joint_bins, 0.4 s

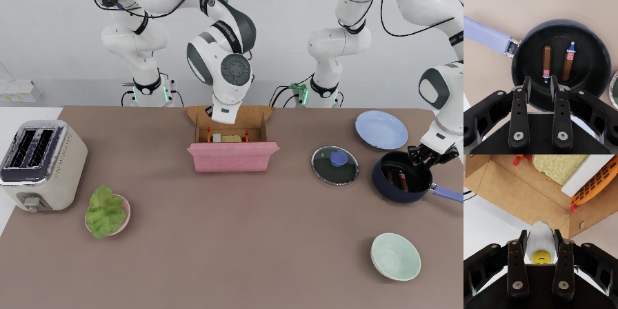R joints 8 15 31 -96 8 82 5, 355 -51 190, -50 -9 -86, 53 -82 -22, 40. L joints 5 3 8 -120 7 125 19, 535 588 123, 1 12 -99, -12 -99 -12, 32. Camera 1052 -32 900, -58 1 -81, 0 100 2

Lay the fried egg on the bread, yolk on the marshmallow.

131 123 135 118 106 150 85 0 128 128 128 128 128 128 128 93
